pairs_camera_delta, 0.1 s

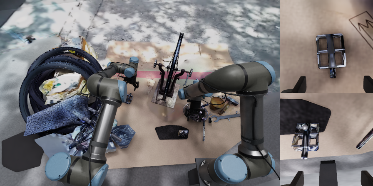R 421 223 1209, -2 97 23, 100 3 -3, 87. L -90 -40 1448, -16 75 64, -91 -36 19, 88. Camera 1313, 0 -55 -84

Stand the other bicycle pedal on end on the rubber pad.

R: rotation rx=+0.0 ry=+0.0 rz=-0.1 grip=+1 | L: position x=-3 y=+12 z=+7 rotation rx=-2.2 ry=-0.9 rz=+0.1
